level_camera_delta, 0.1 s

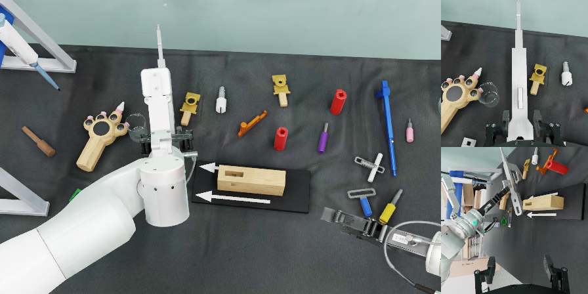R 178 774 263, -79 43 45, 50 87 5, 70. L -95 870 459, -8 70 71, 99 0 11, 36. Camera 955, 0 89 45, 100 0 0

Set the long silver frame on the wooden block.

R500500500 L498506505500500500500
